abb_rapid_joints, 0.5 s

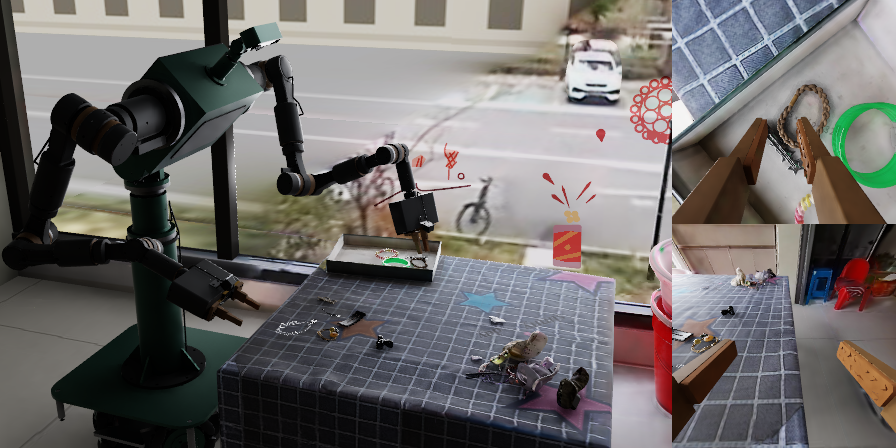R joints 109 -91 76 123 -29 -30 -157, 350 -433 129, 93 -1 -37, -1 -100 1, 72. L joints -156 -112 105 -92 10 96 14, 563 241 47, 32 -18 -93, -51 -86 0, 20. Camera 1005 -1675 832, -32 88 -34, 94 34 0
T_ROB_R: MoveAbsJ [108.5,-91.0,76.4,122.6,-29.0,-29.8,-156.9], vmax, fine, tool0;
T_ROB_R: g_MoveTo 72.0;
T_ROB_L: MoveAbsJ [-155.7,-111.6,104.8,-92.1,10.3,95.7,14.3], vmax, fine, tool0;
T_ROB_L: g_MoveTo 20.2;

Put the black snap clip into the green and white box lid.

T_ROB_R: MoveAbsJ [108.3,-90.8,76.7,122.5,-28.9,-29.4,-156.9], vmax, fine, tool0;
T_ROB_L: MoveAbsJ [-152.7,-119.1,115.0,-93.5,12.1,95.9,14.9], vmax, fine, tool0;
T_ROB_L: g_MoveTo 65.4;
